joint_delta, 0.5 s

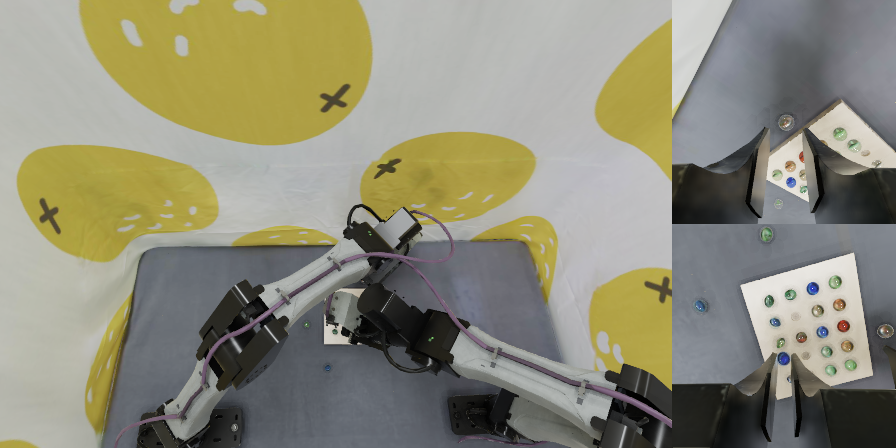R joints 55 82 42 -14 -8 -15, 173 -37 63, 22 56 -80, 95 -32 3, 12. L joints -52 132 109 -51 -2 -1, 297 -65 39, 20 -19 -96, -77 -64 -3, 30. Camera 66 26 851, 41 -3 -91, -5 -100 1

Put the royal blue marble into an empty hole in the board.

R448493453539418397488 L507500489517522514501
